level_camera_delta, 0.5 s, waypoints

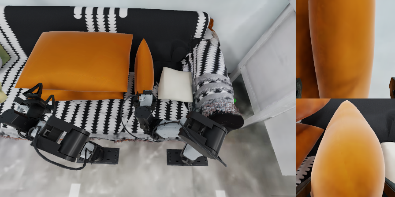R -7 699 389, -5 14 99, 100 4 5, 68. L -472 634 356, 6 7 100, -1 -100 7, 97. Camera 849, 2 89 46, 100 -2 0

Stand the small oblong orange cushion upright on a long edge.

R509521498494502488460 L501501500499502500501
